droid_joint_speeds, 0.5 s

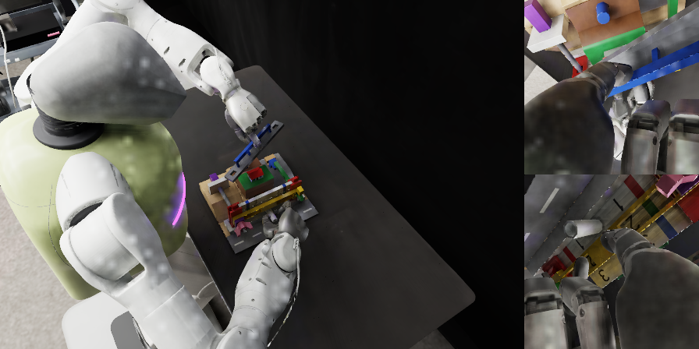R joints 32 -60 25 102 -91 -10 1, 389 -119 71, 3 72 -69, -100 3 -2, 26, tips -42 -75 199, -38 -108 198, -20 -74 103, 1 -77 96, 20 -84 87. L joints 116 -46 -37 107 -113 -4 15, 410 43 208, 18 -18 -97, 41 -88 23, 8, tips -40 84 194, -39 99 193, -20 74 102, 0 76 96, 18 82 86. Camera 68 -598 1023, 30 52 -80, 86 -50 0

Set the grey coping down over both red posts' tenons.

[0.00, 0.00, 0.00, 0.00, 0.00, 0.00, 0.00, 0.70, 0.000, 0.000, 0.000, 0.000, 0.000, 0.000, 0.000, 0.000, 0.000, 0.000, 0.000, 0.000, 0.000, 0.000, 0.000, 0.03, 0.64, 0.14, -0.42, 0.26, 0.03, 0.58, 1.00, 0.000, 0.000, 0.000, 0.000, 0.000, 0.000, 0.000, 0.000, 0.000, 0.000, 0.000, 0.000, 0.000, 0.000, 0.000]
